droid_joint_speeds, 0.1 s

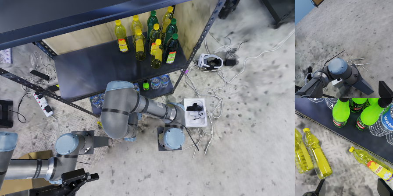R joints -10 -135 -140 10 80 35, 241 50 388, 18 6 -98, 70 -71 8, 81. L joints -190 -45 -105 -70 100 27, -138 19 1138, 4 -77 -64, -83 33 -45, 87. Camera 3 -151 1677, 26 -1 -97, -4 -100 0

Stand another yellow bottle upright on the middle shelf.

[-0.16, -0.67, 0.63, -0.02, 0.44, -0.58, 0.08, 0.00, 0.00, 0.00, 0.00, 0.00, 0.00, 0.00]
